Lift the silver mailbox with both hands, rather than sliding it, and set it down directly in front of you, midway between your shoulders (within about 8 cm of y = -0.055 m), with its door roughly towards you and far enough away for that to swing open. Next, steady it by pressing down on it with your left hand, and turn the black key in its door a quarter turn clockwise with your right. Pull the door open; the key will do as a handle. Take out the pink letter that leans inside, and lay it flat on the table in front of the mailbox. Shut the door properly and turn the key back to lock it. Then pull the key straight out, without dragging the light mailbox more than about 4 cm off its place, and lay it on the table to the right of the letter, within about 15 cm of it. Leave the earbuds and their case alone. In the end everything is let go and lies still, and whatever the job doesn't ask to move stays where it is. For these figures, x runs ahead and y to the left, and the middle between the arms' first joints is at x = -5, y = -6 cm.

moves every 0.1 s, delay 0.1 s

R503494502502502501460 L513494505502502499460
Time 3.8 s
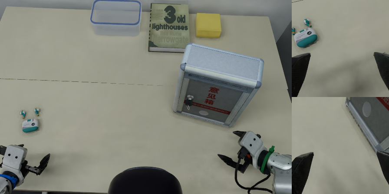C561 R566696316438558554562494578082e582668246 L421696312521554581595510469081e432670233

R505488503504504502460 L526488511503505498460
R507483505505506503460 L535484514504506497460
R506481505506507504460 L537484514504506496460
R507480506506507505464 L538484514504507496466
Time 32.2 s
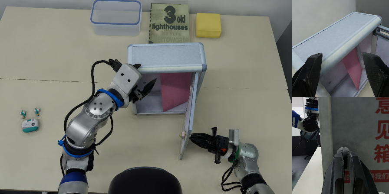C561 R536678316406470519518503598005e576672266 L506642346563521575573517434050e460663294

L502527489504499492500e491536472
L505531494502499495500e490529473
L510533496500501496500
L511536499498501496500
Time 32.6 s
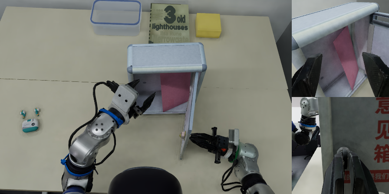C561 R536678316406470519518503598005e576672266 L507653342563513577576512436050e458676285

L509538505497499497500
L511538509496500498500
L512539511495500498500
L508528507497500499500
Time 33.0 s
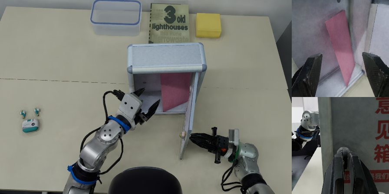C561 R536678316406470519518503598005e576672266 L510666344563514577577506436050e458682278

L508529507496501500500
L510532509495501500500
L510536511494500499500
L512530513495501500500
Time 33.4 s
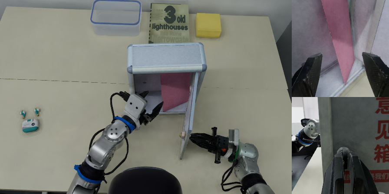C561 R536678316406470519518503598005e576672266 L513677347563517576577502436050e460684277

L512525515496502501500
L509516511
L509510511
L510506512
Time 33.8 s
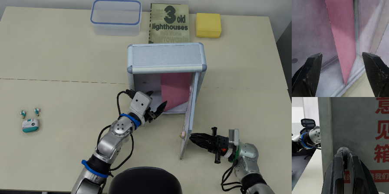C561 R536678316406470519518503598005e576672266 L516684352564520574576499435050e463683278

L511505512499502501500
L509506510
L508505508
L507504506
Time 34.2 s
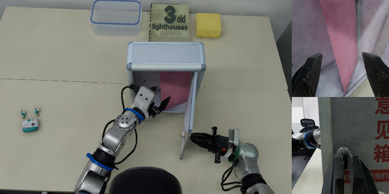C561 R536678316406470519519503598005e576672266 L519685357565521573575499434050e466680282

L506503506
L506502506
L506502506499501501500
L505501504
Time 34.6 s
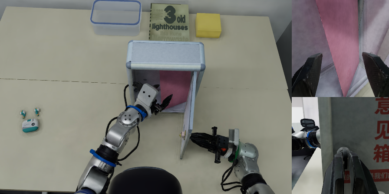C561 R536678316406470519519503598005e576672266 L521686359565522573575499434050e468679284

L504501502
L502500500
L502499500
L502498500
